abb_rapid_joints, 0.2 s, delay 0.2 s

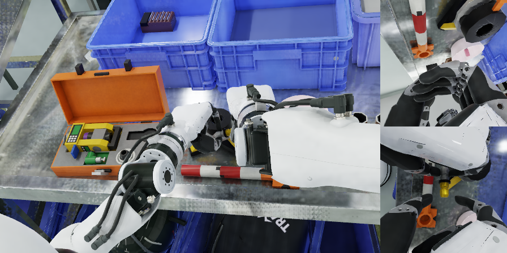R joints -128 -33 128 -112 -69 43 -16, 507 -99 159, 23 24 -94, 97 2 25, 28, tips 14 100 191, 12 158 200, -3 112 149, -21 118 147, -39 122 154. L joints -53 -4 -45 -101 -82 58 -79, 517 -69 126, 23 -73 -65, 95 3 31, 11, tips 74 116 178, 66 155 184, 66 116 142, 83 113 134, 100 129 128. Camera 3 -176 721, 66 21 -72, 10 -98 -19
T_ROB_R: MoveAbsJ [-127.9,-33.4,127.5,-112.5,-68.5,43.1,-15.9], vmax, fine, tool0;
T_ROB_R: g_MoveTo 27.9;
T_ROB_R: Set_thumb [13.8,100.1,190.8];
T_ROB_R: Set_index [12.1,157.7,200.4];
T_ROB_R: Set_middle [-3.2,112.5,148.6];
T_ROB_R: Set_ring [-20.8,117.6,146.8];
T_ROB_R: Set_little [-39.5,122.3,153.6];
T_ROB_L: MoveAbsJ [-52.7,-3.5,-45.3,-100.9,-82.2,57.9,-78.6], vmax, fine, tool0;
T_ROB_L: g_MoveTo 11.5;
T_ROB_L: Set_thumb [74.2,115.7,178.4];
T_ROB_L: Set_index [66.5,154.8,183.5];
T_ROB_L: Set_middle [65.7,116.3,142.4];
T_ROB_L: Set_ring [82.9,113.2,133.9];
T_ROB_L: Set_little [99.6,129.2,127.5];

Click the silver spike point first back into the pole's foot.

T_ROB_R: MoveAbsJ [-123.2,-32.2,126.8,-112.1,-70.8,43.2,-22.1], vmax, fine, tool0;
T_ROB_R: g_MoveTo 27.6;
T_ROB_R: Set_thumb [13.8,100.8,190.7];
T_ROB_R: Set_index [12.1,156.8,200.2];
T_ROB_L: g_MoveTo 0.0;
T_ROB_L: Set_thumb [74.2,115.6,178.4];
T_ROB_L: Set_index [66.5,154.6,183.5];
